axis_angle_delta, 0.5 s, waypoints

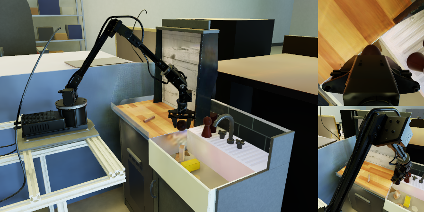R 366 -85 37, 11 16 -98, 81 -59 0, 39. Camera -112 -847 421, 43 84 -33, 89 -45 -1

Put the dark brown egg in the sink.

position: -3.0 -12.8 -5.7; rotation: 0.40 0.24 -0.88 1.8; gripper: 0.0
